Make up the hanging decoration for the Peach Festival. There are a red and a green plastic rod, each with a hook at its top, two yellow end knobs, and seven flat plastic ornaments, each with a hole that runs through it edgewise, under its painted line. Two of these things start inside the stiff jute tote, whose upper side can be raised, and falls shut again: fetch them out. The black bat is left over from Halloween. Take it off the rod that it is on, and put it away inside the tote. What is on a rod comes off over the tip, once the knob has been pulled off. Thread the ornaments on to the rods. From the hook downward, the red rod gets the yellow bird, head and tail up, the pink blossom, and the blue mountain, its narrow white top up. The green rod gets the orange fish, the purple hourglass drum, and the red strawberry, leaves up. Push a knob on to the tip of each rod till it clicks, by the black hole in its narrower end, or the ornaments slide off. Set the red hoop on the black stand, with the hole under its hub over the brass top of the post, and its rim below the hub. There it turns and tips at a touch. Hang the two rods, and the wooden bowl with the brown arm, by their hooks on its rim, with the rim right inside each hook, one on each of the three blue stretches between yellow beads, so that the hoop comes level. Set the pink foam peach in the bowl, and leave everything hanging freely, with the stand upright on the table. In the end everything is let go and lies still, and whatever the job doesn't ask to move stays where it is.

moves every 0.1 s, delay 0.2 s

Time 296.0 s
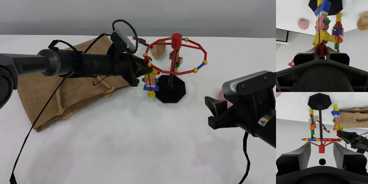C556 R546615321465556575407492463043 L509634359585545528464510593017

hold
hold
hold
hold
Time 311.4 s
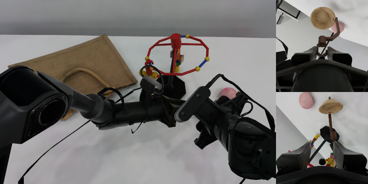C556 R545627319506576565435552445044 L535643330595523520471548583024

L498511501499498501490
L498510502
L499508502
L499506500
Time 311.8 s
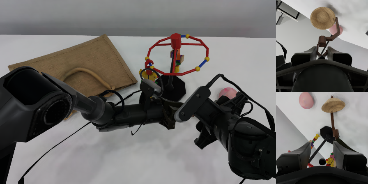C556 R545627319506576565435552445044 L534646330595523520470549582024

L500503500
hold
hold
L500501500499499500527
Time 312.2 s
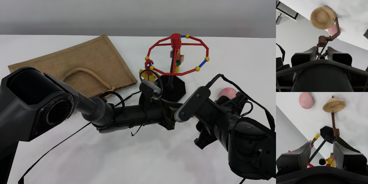C556 R545627319506576565435552445044 L534648330595524521470549582024

L500502500499499500527
L500502499499500500521
L500502499
L500503498
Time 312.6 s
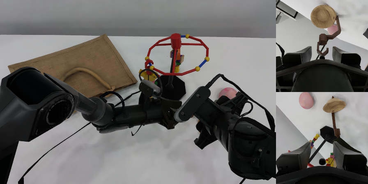C556 R545627319506576565435552445044 L534647330595523522469549581048

L500503498
L500502498
L500502499
hold
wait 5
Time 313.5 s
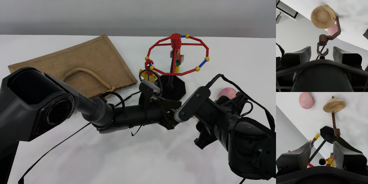C556 R545627319506576565435552445044 L534648330595523522469549581049

hold
L486497497
L471494493500498501500
L464491492
L460486497503494503500
L458483501504491506500
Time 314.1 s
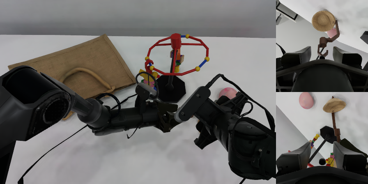C556 R545627319506576565435552445044 L529649328594526521468551580049

L464485502504491506500
R493512503499500498500 L465488504504490508500
R486525506499501496500 L464490505503488509500
R480534509499501496500 L461490505503487510500
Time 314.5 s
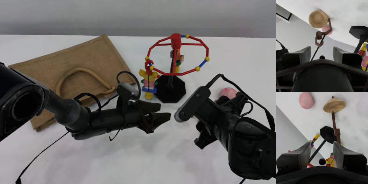C556 R545627319506576565435552445044 L517645327591531528460546579049

R484522508 L472493505502490507500
R483520510500500498500 L471494506502490507500
R481524513500499496500 L467493505503490508500
R479531514499499494500 L462491505503488509500
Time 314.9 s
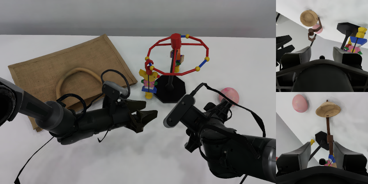C556 R542638320512577563438555444044 L508642328584538538448540575049

R484520510500500496500 L457490505503486510500
R490508507 L453490505503485511500
R495498505 L460492504503487510500
R497496504 L459492503502487511500
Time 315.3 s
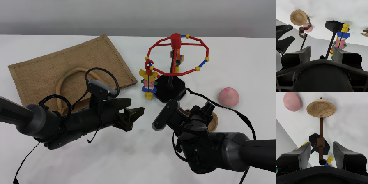C556 R537647323516577561442558442044 L499640329577543547438533571049

R498496504 L456491503502486511500
R498496503 L460492503502488510500
R498497503 L458492502502487510500
R499498502 L459493502502487510500
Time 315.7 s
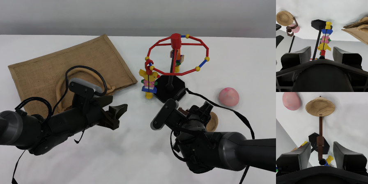C556 R536647323516577561442558443044 L487637330565550558426523563049

L461493501502488510500
L472496501501492507500
L476496500501493505500
L478497500501493505500
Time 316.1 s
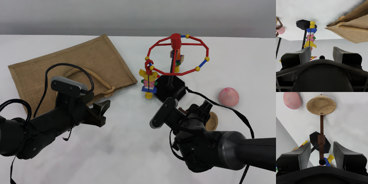C556 R536646324516577562441558444044 L475634332551554567416512553049

L478497500501493505500
L480497500500494504500
L483498499500495503500
L485498499500495503500
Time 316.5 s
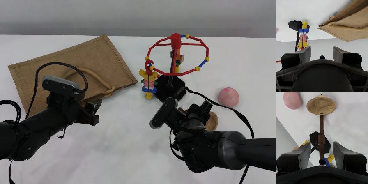C556 R536646324516577562441558444044 L468632333543556571413506548049

L485498499501495503500
L485498499500495503500
L486498499500496503500
L489499499500497502500
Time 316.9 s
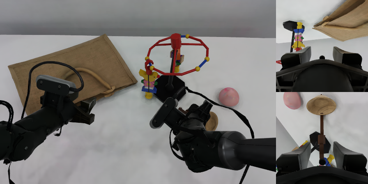C556 R536646324516577562441558444044 L465632333538556573410503544049

L492500499
L494500499
L495500499
L495500499
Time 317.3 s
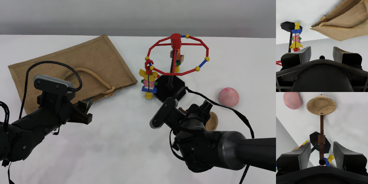C556 R536646324516577562441558444044 L463631333536557574410501543049

L495500499
L496500499
L498499500
hold
hold
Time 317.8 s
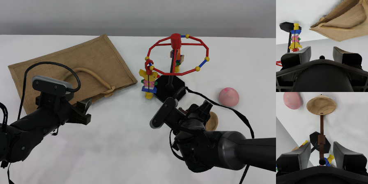C556 R536646324516577562441558444044 L462631333535557574409501542049

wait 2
R502506506
R503512511500502500500
R502514513
R502512512500502502500
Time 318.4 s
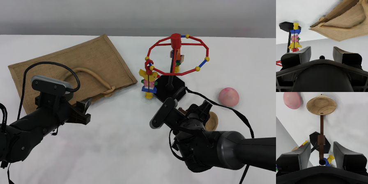C556 R536647325517576562442559444044 L462631333535557574409501542049

R501510510
R501509508
R501508508
R501507507
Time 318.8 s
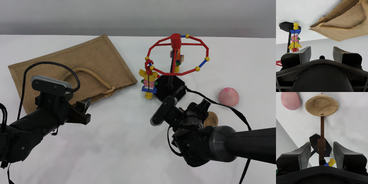C556 R537651328518576562442559445044 L462631333535557574409501542049

R502507507
R502507507
R501506506
R500504503
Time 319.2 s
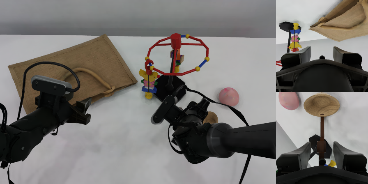C556 R538653330518576562441559445044 L462631333535557574409501542049

R500503502
R501502501
hold
R501501501499502502460
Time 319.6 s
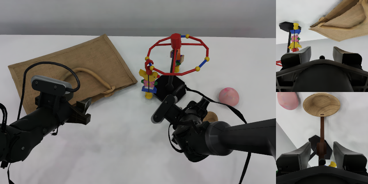C556 R538654331518576562441559445044 L462631333535557574409501542049

R501501500499502502460
R500501500499501501470
R501501499499501501483
R500501499499501501483
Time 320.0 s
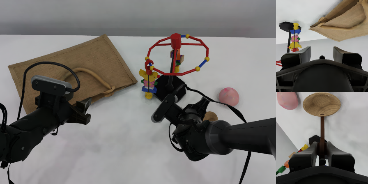C556 R538654332517576562441559445018 L462631333535557574409501542049

R500501499499501501483
hold
hold
hold
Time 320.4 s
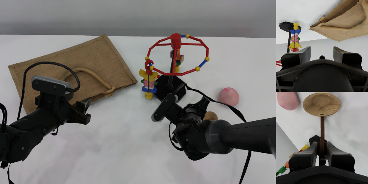C556 R538654332517576562440558445018 L462631333535557574409501542049

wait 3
R501487499
R502473500500499501490
R509465503501497506490
R516459508504495511490
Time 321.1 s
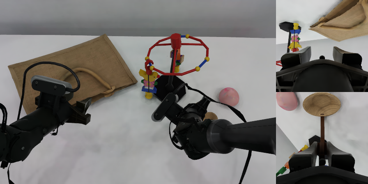C556 R538654332517577561439557445018 L462631333535557574409501542049

R523462509505495515490
R526467507504494517490
R521471507504493518490
R516475506503493519490
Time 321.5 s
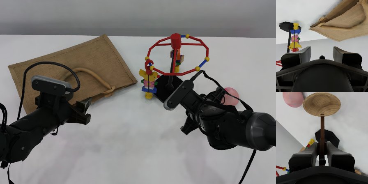C556 R541643333505578562432548445018 L462631333535557574409501542049

R510478506503492519490
R506480507503492519490
R503481508503491519490
R502482509504491519490
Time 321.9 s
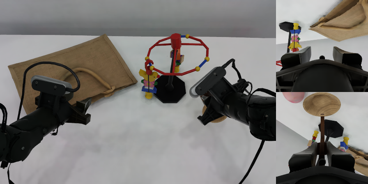C556 R548636335484575564424531444018 L462631333535557574409501542049

R501483511503493520490
R501484513502493520490
R502486515502493520490
R502486517502493519490
